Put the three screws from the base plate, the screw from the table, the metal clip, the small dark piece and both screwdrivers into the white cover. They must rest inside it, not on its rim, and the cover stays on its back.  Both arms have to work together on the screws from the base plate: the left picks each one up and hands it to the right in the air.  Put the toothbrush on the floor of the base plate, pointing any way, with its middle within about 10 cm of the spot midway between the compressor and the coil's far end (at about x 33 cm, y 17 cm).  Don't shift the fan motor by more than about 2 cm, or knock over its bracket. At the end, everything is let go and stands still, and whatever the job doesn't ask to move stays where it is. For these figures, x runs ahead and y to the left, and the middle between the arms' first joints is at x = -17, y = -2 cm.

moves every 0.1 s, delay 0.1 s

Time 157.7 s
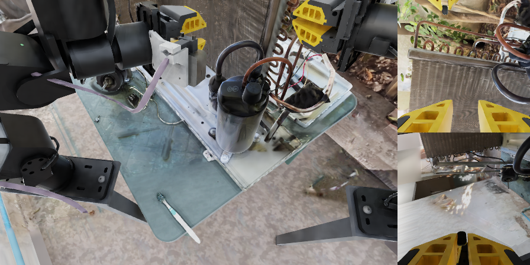C563 R533565330428529564510594468007 L494568329583529548491592461021

R515504500508482491500 L479531502492498505500
R520503505510482491500 L477534503491498507500
R529510510510483489500 L472540506489497509500
R518505504510485492500 L479533502491499507500
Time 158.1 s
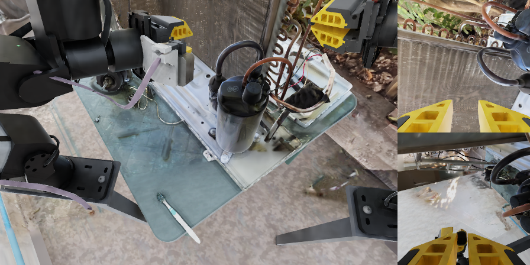C563 R542570333425537555523592469007 L488575333579537550488588454021

R517504505512484492500 L479534500491499507500
R521507507512484491500 L477537500490499508500
R529514513512485489500 L472543502489497510500
R520507508513487492500 L479535498492499508500
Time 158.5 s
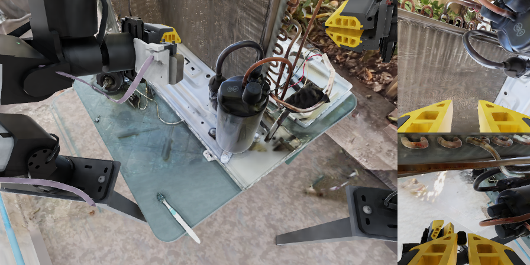C563 R550575337423543547534590473007 L482582336574545550486583446021

R520507509515486491500 L478535498491499508500
R523511510513485490500 L474537500490499508500
R528517513513486489500 L471541501489498509500
R528520514515485488500 L472540500489498509500
